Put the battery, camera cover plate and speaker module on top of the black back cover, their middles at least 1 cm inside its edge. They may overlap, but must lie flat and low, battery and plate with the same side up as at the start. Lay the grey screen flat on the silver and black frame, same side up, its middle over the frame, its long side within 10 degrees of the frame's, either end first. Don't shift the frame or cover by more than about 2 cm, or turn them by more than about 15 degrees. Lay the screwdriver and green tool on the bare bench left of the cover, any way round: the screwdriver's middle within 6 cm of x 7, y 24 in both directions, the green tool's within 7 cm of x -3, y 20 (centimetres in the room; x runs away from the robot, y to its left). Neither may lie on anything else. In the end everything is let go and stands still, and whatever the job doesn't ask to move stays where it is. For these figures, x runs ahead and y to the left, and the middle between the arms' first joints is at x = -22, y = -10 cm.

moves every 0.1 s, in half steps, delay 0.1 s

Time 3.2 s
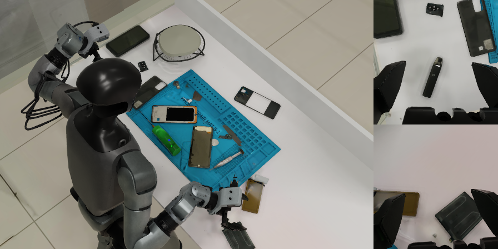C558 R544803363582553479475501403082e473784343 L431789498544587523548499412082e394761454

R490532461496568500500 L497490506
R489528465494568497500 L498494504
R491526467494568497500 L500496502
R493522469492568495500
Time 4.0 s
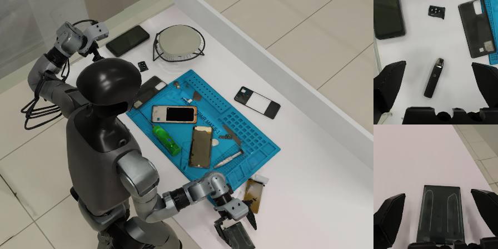C558 R541813351541552425412499452082e478792366 L431788499544586525549500413082e394760454

R502492496494508495500
R505490509
R509490515498494496500
R509490517498494496500
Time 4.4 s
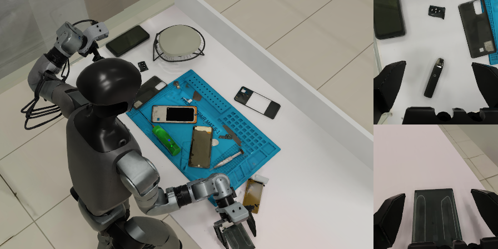C558 R540814348536550421410498457082e479792370 L431788499544586525549500413082e394760454

R509490517498494496500
R507490515500494496500
R505494511
R503496506
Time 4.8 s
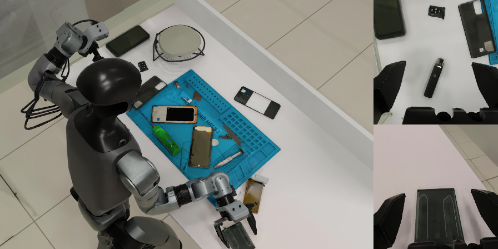C558 R541813349538549421410499456082e479792370 L431788499544586525549500413082e394760454

hold
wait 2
R497508506510500505500
R495516512519502510500
R490530517531502515500
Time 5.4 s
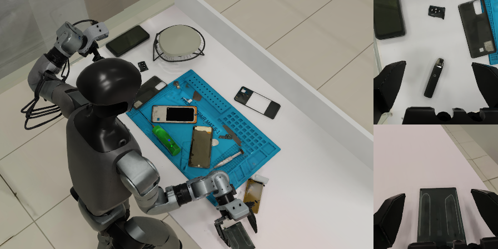C558 R542813351539553424411500454082e480792371 L431788499544586525549500413082e394760454

R486540519534504519500
R489532513525502514500e504500504 Le500500500
R491528509517502510500
R494518503510502505500e498500500 Le500500500
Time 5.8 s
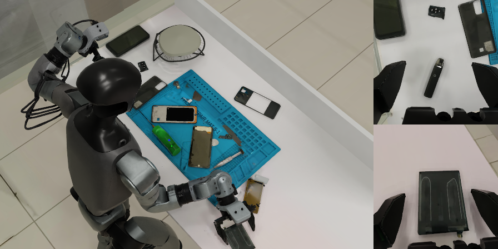C558 R540818354533566433410499455082e480791372 L431788499544586525549500413082e394760454

R494524503510502505500
R494524503508502505500
R494524503506500505500
R496516502
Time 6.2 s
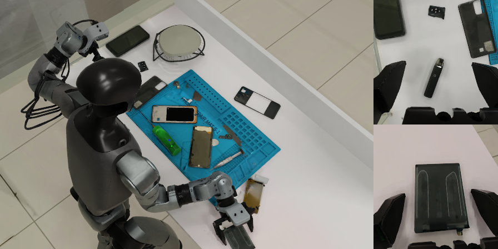C558 R539821354531569435410499456082e480792372 L431788499544586525549500413082e394760454

R496512502
R496512502
R496512500
R496512500
R496512502
R496512502
R496512502
R496512502
R496512502
R496512502
R496512502
R496512502
R496512502502500502467
R496512502502500504467
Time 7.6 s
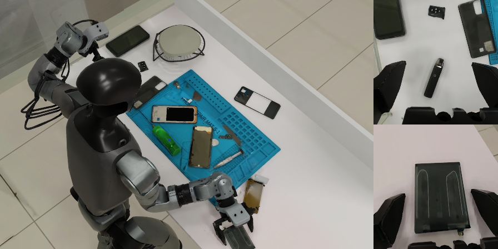C558 R539821354531569434410499457068e480791372 L431788499544586525549500413082e394760454

R496512502504498504481
R496512504504498504486
R496512504504498504486
R496512504504498502486
R506500501
R518488498
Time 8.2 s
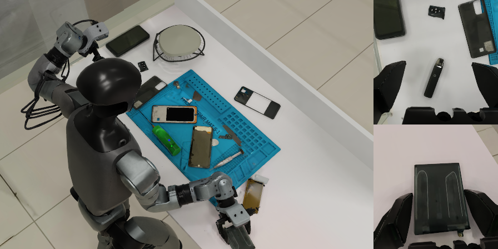C558 R540821353531569434410499457063e481791372 L431788499544586525549500413082e394760454

R525472490
R528456480e535490511
R518466484e523494514
R507482487
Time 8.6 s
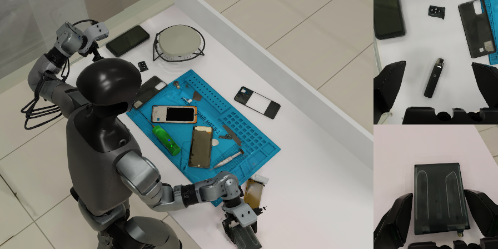C558 R544817353531571437411499455063e485791372 L431788499544586525549500413082e394760454

R499494488
R501494494
R502494496
R502494496
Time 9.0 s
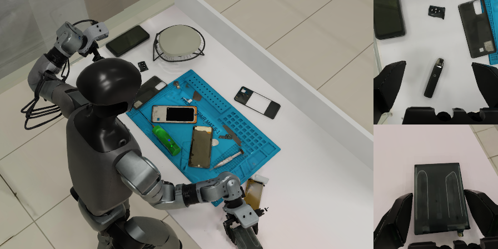C558 R544815351530571436410499456063e485790373 L431788499544586525549500413082e394760454

R502494496
R502496498
R502496498
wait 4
R499498514500488500490
R495498528500476502490
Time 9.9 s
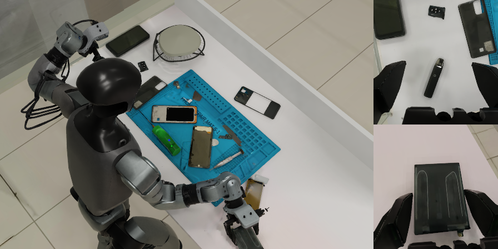C558 R544815351531570436410499456063e485790373 L431788499544586525549500413082e394760454

R496500526502480502490e484504503 Le500500500
R494500544502464502490e476506502
R495502534502472502490e480504494 Le500500500
R491498549502460502490
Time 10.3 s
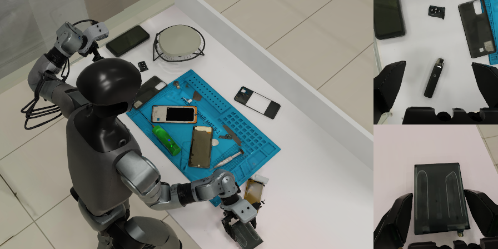C558 R543814356540570441419497442063e482791372 L431788499544586525549500413082e394760454

R496498540504472502490e487502491 Le500500500
R489498555502456504490
R484498571502442504490
R476496588502428504490
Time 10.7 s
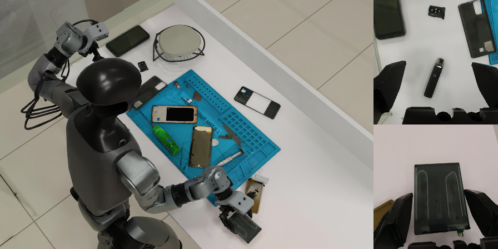C558 R542813362550570450432496427063e479792371 L431788499544586525549500413082e394760454

R475494598504426504490
R482496571504450502490e487500489 Le500500500
R480498570502450502490
R473498578502442504490
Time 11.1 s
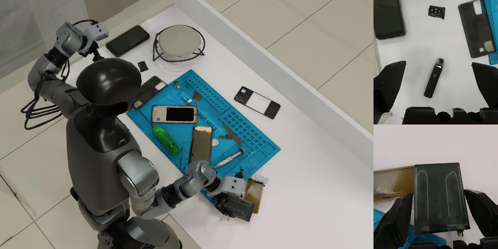C558 R539812377565571473465496406063e475792367 L431788499544586525549500413082e394760454

R463496597502428504490
R456494604502426504490
R448496610502426502490
R441496613502426502490
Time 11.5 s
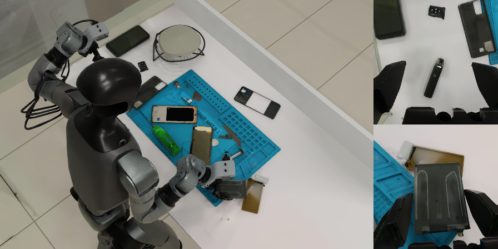C558 R534810391571571498502495400063e475792365 L431788499544586525549500413082e394760454

R433494618502424502490
R424494624504424502490
R414494627504426502490
R406496628504430502490
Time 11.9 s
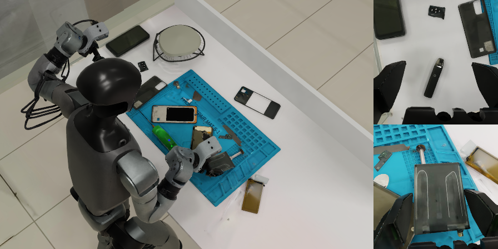C558 R522808415564569534550495414063e479791367 L431788499544586525549500413082e394760454

R400498625504432504490e535494533
R399502621504434504490e541490538
R393504621503432506490
R389506618501430508490
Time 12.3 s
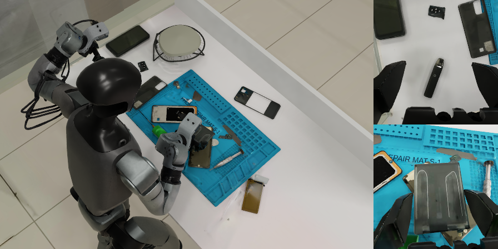C558 R506806437545567559581496442063e486789374 L431788499544586525549500413082e394760454

R391510613499430506490
R392512609497432506490
R388514602497432506490
R387516598497432506490
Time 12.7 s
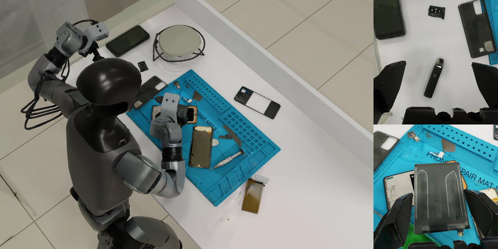C558 R487806458515567573598497483063e492783387 L431788499544586525549500413082e394760454

R389520592495432506490
R391522593495432506490
R404524582495440506490
R419526571496450504490
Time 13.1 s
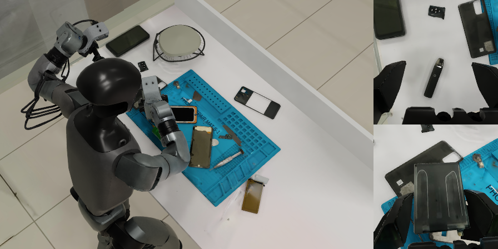C558 R468809474482569570596498527063e493773401 L431788499544586525549500413082e394760454

R447532549498466504490
R469536535500478502490
R490536517500492502490
R497530512
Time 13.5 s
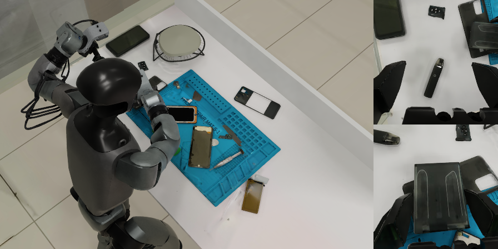C558 R460815480469570564590499544063e486768409 L431788499544586525549500413082e394760454

R497522508
R495518506
R496508504
R496500504
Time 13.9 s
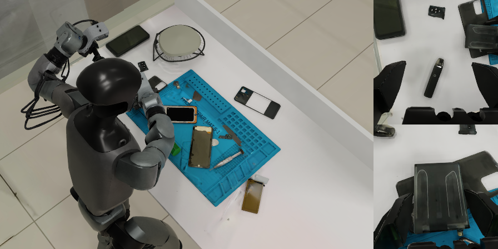C558 R461819481470570565590498543063e483768410 L431788499544586525549500413082e394760454

R494496503
R494496501
R494496501
R492496503
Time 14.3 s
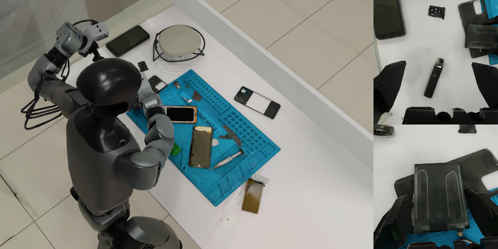C558 R461819481470570565590498543063e483768410 L431788499544586525549500413082e394760454

R494498501
hold
R500496502
hold
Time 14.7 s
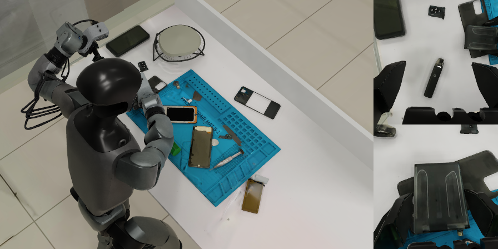C558 R460819481470570565590499543063e482768410 L431788499544586525549500413082e394760454

hold
hold
hold
R500500500500500502517 L513514511500506496484
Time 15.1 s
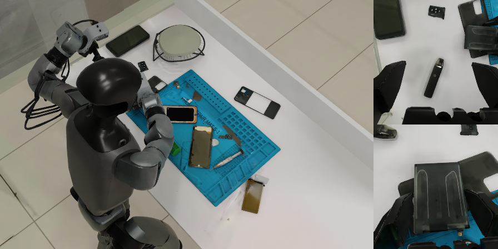C558 R460818481469569565590499543063e482768410 L431788499544586525549500413082e394761455

R500500500500500502517 L524528520503510492484
R500500500500500500512 L547554536503514486491
L560576546503514484500
R501488506 L574588549503512486500
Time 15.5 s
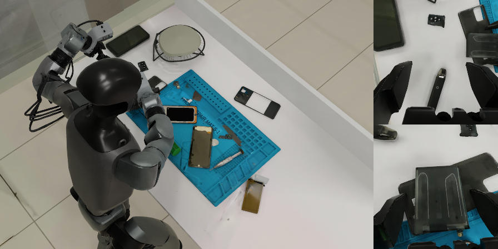C558 R460818481469569565590499543079e483767410 L437793504551583524544500410067e397764456

R499476512 L574594545503510490500
R510468499500502502500 L561580534502506496500
R518470482498506504500 L544564526502506500500
R534466459502508504500 L523536512
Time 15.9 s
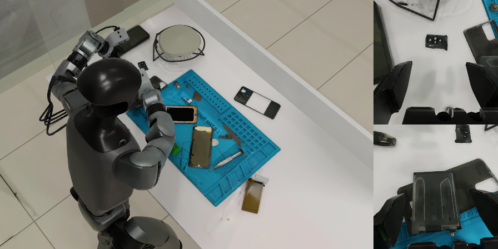C558 R464814482472569566591498541079e487767408 L450808512558578523539498408067e407771460

R541464442502510504500 L510518505
R565460422504516504500 L504504500
R574454412503518506500 L506500501
R583452405505522507500 L508498501
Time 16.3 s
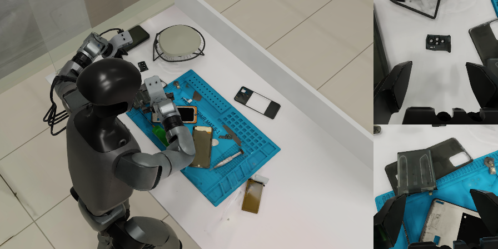C558 R477810468478570568595500530079e500772396 L451811513558579522539498408067e409772460

R585450405506524505500 L508498501
R589450404506532505500 L506498501
R591450404506536505500
R591452404506540503500
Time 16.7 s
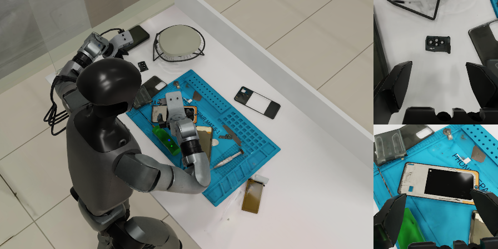C558 R492805452489569571599502514079e508774379 L451811513558579522538498408067e409772460

R595454404506544501500e497504403
R595456402506548501500e490498407
R602456399506550501500
R600456395504548498500
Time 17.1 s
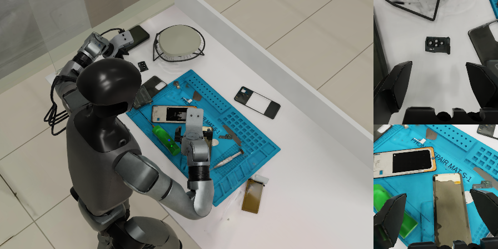C558 R512799431512569572598503482079e507774358 L452810513558578522538498407067e409772460

R596456392506544499500
R594454392506542497500
R596452392507540495500
R594450394507536495500
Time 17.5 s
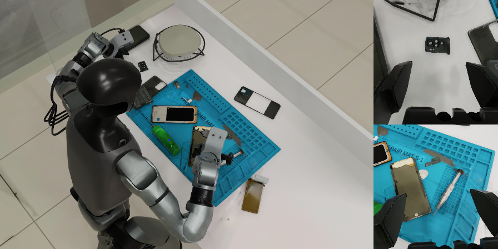C558 R528794410530569566590502456079e503768342 L452810513558578522538498407067e409772460

R596454390507536493500
R589458404505532490500
R574462420503526490500
R549474452501514492500
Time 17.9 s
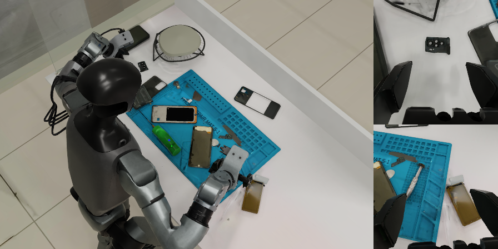C558 R541789394542567561581502442079e497763333 L452810513558578522538498407067e409772460

R527486472501508494500
R515492487
R511496489
R509498491
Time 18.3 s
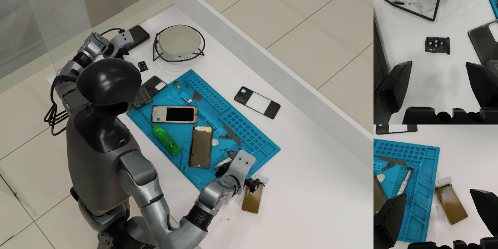C558 R543787392545566561580501440079e496761332 L452810513558578522538498407067e409772460

R509498491
R505498492
R503498494
hold
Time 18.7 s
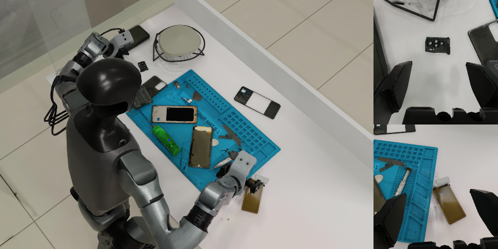C558 R544787391546565560579500439079e496761332 L452810513558578522538498407067e409772461

hold
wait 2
L515516507
L533532515
L537546517
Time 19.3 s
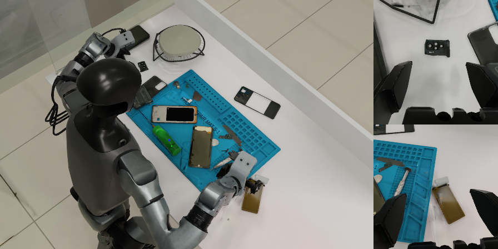C558 R544787391546565560579500439079e496761332 L454811513559578522537498407067e411773461

L529552515
L517550510500498504500
L509542507
L504532502
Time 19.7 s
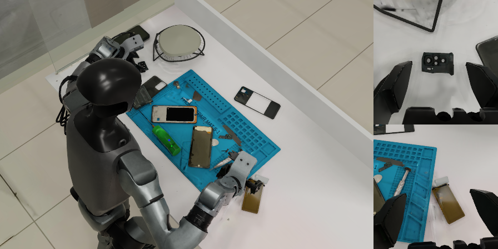C558 R544787391546566560579500439079e496761332 L460819516559578523538498408067e419775463

L502524502
L500514500
L498514496
L497512494
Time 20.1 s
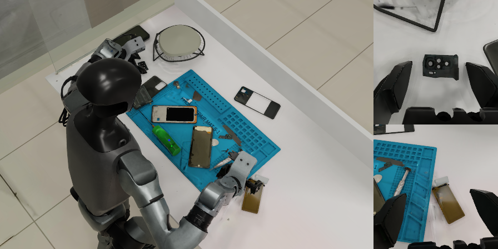C558 R544787391546566560579500439079e496761332 L461821517559577524538500407066e420775463

L497512494
L497512494
L497512494
L497512494
L497512494
L497510494
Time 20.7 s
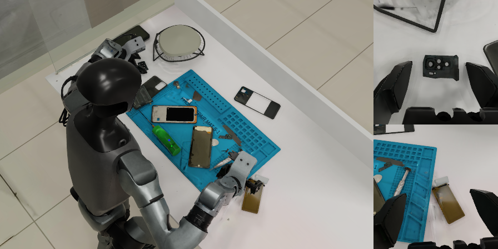C558 R544787391546566560579500439079e496761332 L461821517559577524538500407066e421775463

L497510494
L497510494
L497510494
L497510494
L497510494
L497510494
L496510496
L496510496
L495510493498500502464
L495510493498500502464
L494510495498498504477
L492510497498496504486
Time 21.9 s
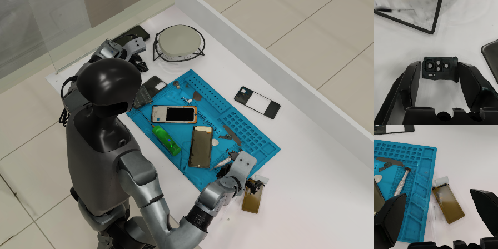C558 R544787391546566560579500439079e496761332 L462821517560577523537500407044e421775463

L492508497498498504486
L492508497498498502486
L493498505
L497484512
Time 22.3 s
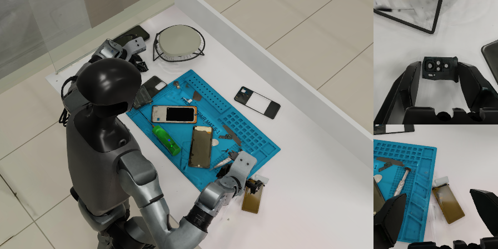C558 R544787391546566560579500439079e496761332 L462821517560577524537500407044e421775463

L495468514
L491454513
L497456512
L507464511506504497490
